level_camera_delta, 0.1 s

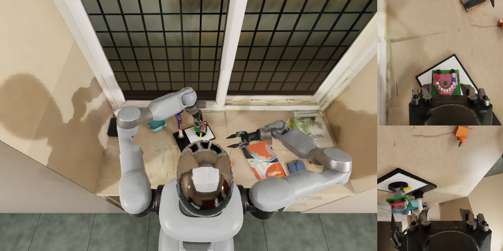R 215 1143 550, -91 40 -5, -5 -23 -97, 63. L 62 1187 700, 30 95 -1, -13 3 -99, 63. Camera 1309, -2 86 50, 100 2 0

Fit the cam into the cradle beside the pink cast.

R491474526501499500501 L493459490502503497499
